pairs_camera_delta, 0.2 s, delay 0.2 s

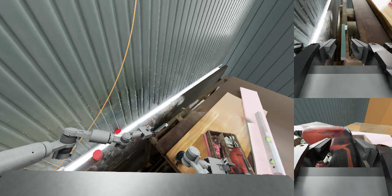R 557 462 628, 95 28 15, -11 73 -67, 57. L 69 295 923, 59 13 80, 64 53 -56, 39. Base. Camera 906, 1 -72 -69

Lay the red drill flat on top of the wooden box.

R: position x=+1 y=+5 z=+5 rotation rx=+0.4 ry=+0.3 rz=-0.3 grip=-41 | L: rotation rx=-0.1 ry=+0.0 rz=+0.0 grip=+2 | base forward=+0 left=+0 turn_left=+0.0
